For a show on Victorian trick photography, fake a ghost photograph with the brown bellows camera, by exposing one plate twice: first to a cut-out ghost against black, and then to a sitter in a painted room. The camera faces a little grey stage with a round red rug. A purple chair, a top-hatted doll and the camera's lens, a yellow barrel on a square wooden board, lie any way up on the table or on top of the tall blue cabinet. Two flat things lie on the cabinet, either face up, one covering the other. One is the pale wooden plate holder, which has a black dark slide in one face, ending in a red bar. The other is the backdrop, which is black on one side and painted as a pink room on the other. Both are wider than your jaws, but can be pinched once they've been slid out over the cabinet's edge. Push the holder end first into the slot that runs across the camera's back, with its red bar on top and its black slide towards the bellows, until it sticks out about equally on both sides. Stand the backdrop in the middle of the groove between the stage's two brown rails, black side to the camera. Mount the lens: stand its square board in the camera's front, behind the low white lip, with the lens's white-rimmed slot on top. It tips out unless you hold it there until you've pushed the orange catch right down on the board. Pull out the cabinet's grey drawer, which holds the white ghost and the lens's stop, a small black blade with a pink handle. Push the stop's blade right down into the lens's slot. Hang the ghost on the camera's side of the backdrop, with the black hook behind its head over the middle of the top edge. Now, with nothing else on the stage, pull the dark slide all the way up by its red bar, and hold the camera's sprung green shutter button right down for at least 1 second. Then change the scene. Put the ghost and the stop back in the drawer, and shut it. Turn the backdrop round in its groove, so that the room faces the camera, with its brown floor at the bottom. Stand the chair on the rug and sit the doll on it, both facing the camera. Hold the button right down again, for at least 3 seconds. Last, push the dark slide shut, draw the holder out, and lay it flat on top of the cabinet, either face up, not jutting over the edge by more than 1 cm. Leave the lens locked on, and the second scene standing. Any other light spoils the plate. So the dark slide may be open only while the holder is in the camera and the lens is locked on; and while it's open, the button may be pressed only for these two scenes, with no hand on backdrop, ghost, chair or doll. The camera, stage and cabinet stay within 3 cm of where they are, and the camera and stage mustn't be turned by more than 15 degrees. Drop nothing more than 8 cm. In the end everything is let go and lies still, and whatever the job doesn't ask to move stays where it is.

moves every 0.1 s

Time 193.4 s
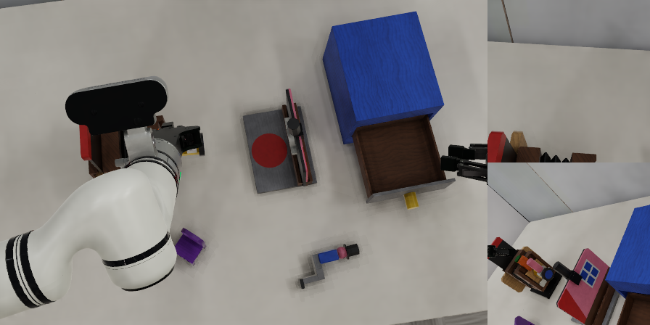C575 R564689303415547525552562559030e617630237 L475690313499584554599493513000e427625252

L535490499498501496500
L535492498498501497500
L535493498e528503508
L536494498499500498500e532503507
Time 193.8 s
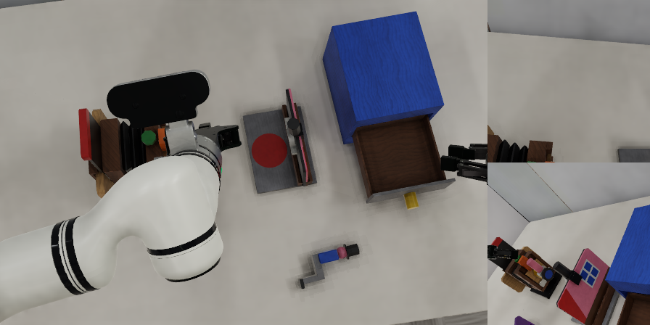C575 R564689303415547525552562559030e617630237 L488688312502586551599490514000e437624256

L536495497
L536494497500500499538
L535494498500499499538
L534494498501500498530
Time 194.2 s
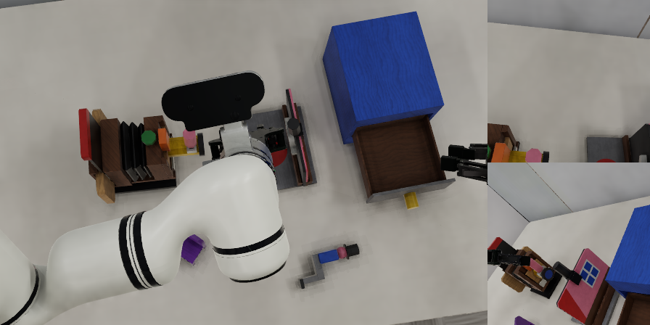C575 R564689303415547525552562559030e617630237 L502687310503587549598489515032e449624258

L521495500501500499511
L517495500
L516494501502499499500e513489505
L518494500e512488505
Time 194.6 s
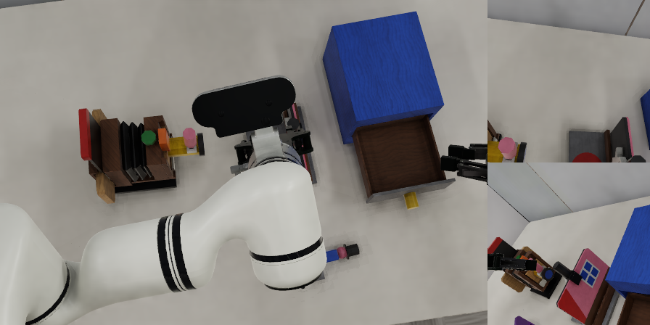C575 R564689303415547525552562559030e617630237 L509687309503587550598487516038e455622259

L513494502502500500500
L511495502
L510496500
L508496501501499499500e505490504
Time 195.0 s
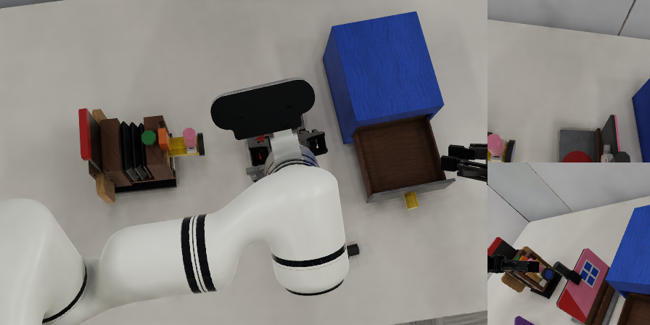C575 R564689303415547525552562559030e617630237 L512686309503586550598487517038e459620260

L508496502e504488505
L507494503
L507494503
L505496502
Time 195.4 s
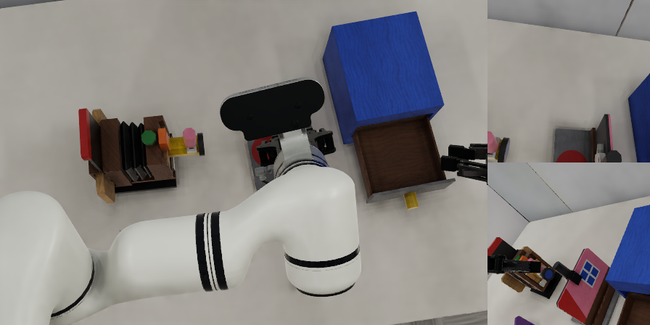C575 R564689303415547525552562559030e617630237 L514686309502586551598487517038e461618261

L504497502
L502497502
L502496502
L502496502
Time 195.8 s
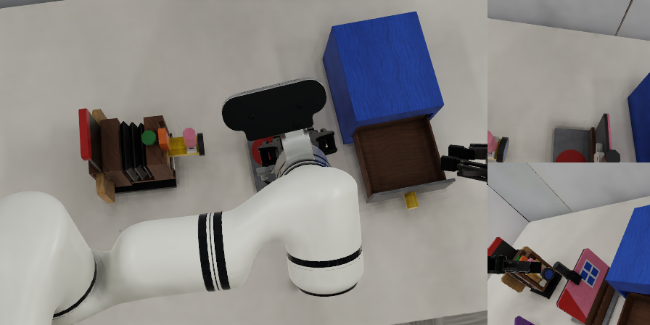C575 R564689303415547525552562559030e617630237 L515686309502586551598487518038e461618261

L502496502
L501498502
L500498501
hold
hold
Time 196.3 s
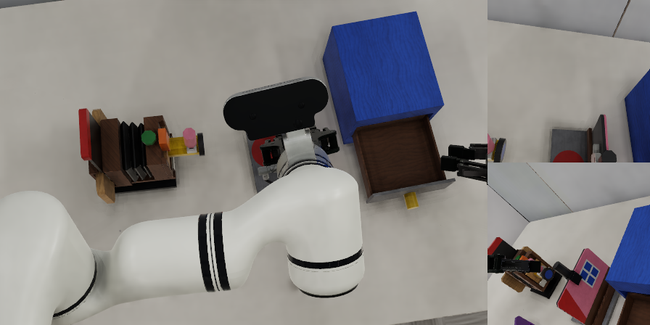C575 R564689303415547525552562559030e617630237 L515685309503586551598487517038e461618261

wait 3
L501513508501500499500
L501526516
L500524511
L502519508
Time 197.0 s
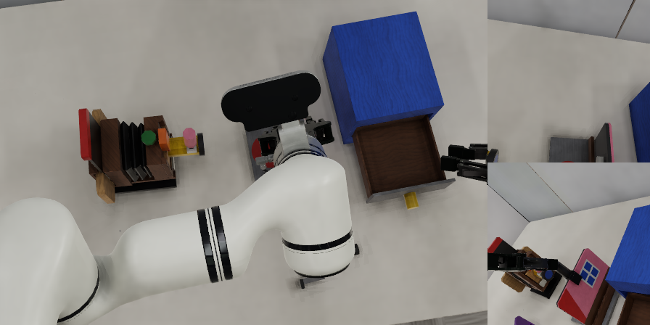C575 R564689303415547525552562559030e617630237 L515692315504585552597485517038e461620260

L503520509e506498500
L501517507e506495501
L502509504
L500504503500500500462
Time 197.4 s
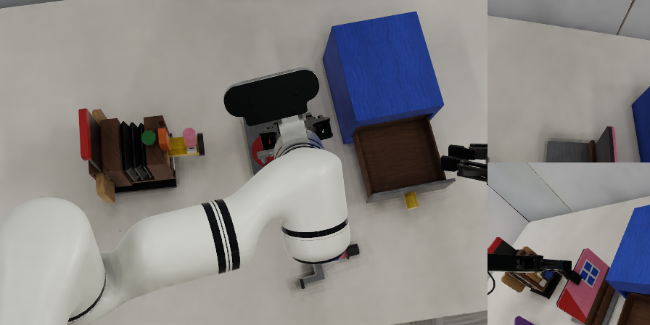C575 R564689303415547525552562559030e617630237 L515697317504585552597485517032e463619260

L500503500500500500462
L501502498500500500475
L502501498500500500486
L502501498500500500486
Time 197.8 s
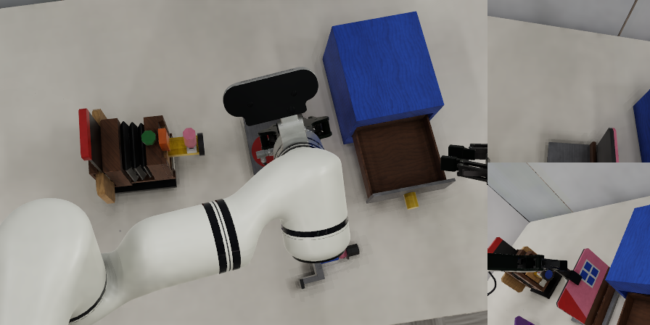C575 R564689303415547525552562559030e617630237 L515697318503585552597485518015e463619260

L502501498500501500486
L501490498
L501478498
L500480502
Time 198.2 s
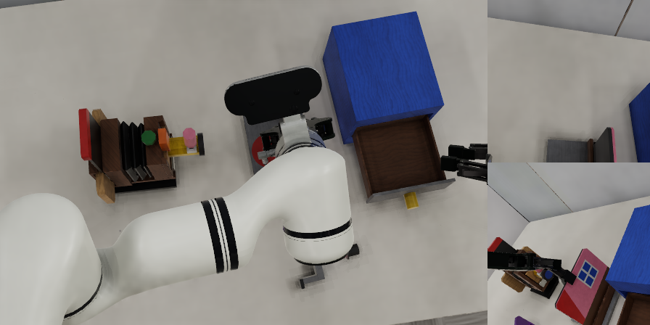C575 R564689303415547525552562559030e617630237 L516693316504585552597485517016e462617261

L499489504e501486505
L496496501e498489504
L493496502
L492497502
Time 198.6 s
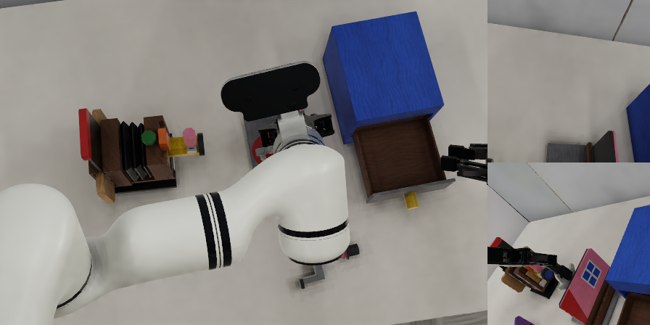C575 R564689303415547525552562559030e617630237 L515691316504585552598485516016e461614262

L491498501
L491499500
L491499501
L493499502e498494502
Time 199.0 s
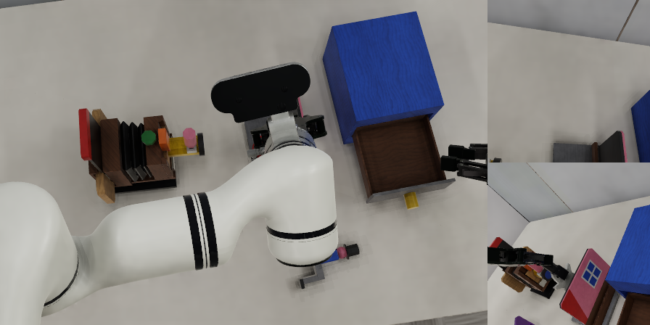C575 R564689303415547525552562559030e617630237 L512691316504585552597485517016e458614262

L496499502e500494502
L499498502
L499498501
L499499501
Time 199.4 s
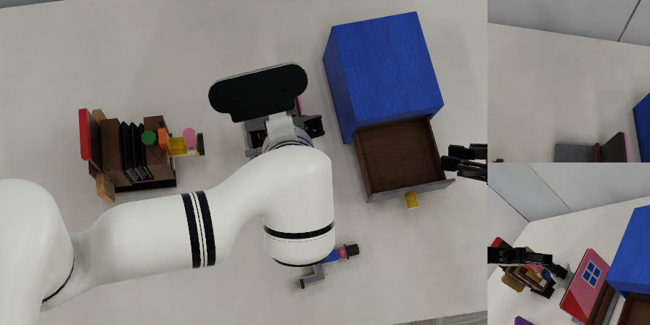C575 R564689303415547525552562559030e617630237 L512691316504585552597485517016e458613263

L498499502
L498499502
hold
hold
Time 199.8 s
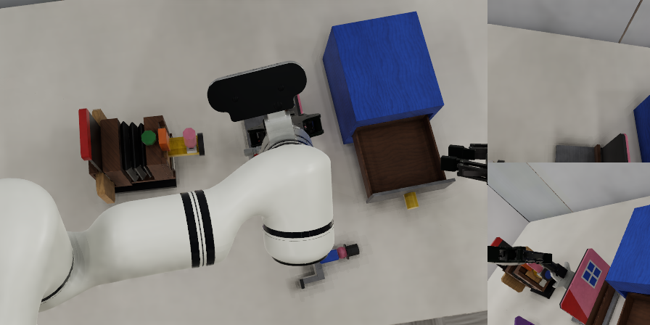C575 R564689303415547525552562559030e617630237 L512691316504585552597485517016e456613263

hold
L495500492498502493490
L490499484496505486490
L482501483495505483490
L481500484496505482490
